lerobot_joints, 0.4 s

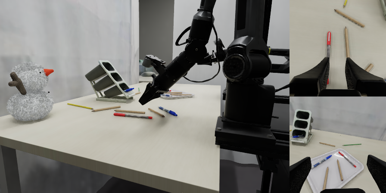R joints 5 -1 1 0 18 -10, 178 -275 197, 97 13 -22, 16 -98 15, 100. L joints -33 97 -16 -47 -33 12, 286 218 64, 72 2 -69, 9 -99 6, 30. Camera 43 771 181, 40 -90 -18, -91 -40 0
{"right_j1.pos": 4.9, "right_j2.pos": -1.1, "right_j3.pos": 0.5, "right_j4.pos": -0.4, "right_j5.pos": 18.3, "right_j6.pos": -10.5, "right_grip.pos": 100, "left_j1.pos": -33.2, "left_j2.pos": 97.2, "left_j3.pos": -16.5, "left_j4.pos": -47.1, "left_j5.pos": -33.3, "left_j6.pos": 12.0, "left_grip.pos": 30}

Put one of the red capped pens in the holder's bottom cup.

{"right_j1.pos": 4.9, "right_j2.pos": -1.1, "right_j3.pos": 0.5, "right_j4.pos": -0.4, "right_j5.pos": 18.3, "right_j6.pos": -10.5, "right_grip.pos": 100, "left_j1.pos": -36.7, "left_j2.pos": 98.9, "left_j3.pos": -12.4, "left_j4.pos": -49.3, "left_j5.pos": -41.6, "left_j6.pos": 9.9, "left_grip.pos": 30}
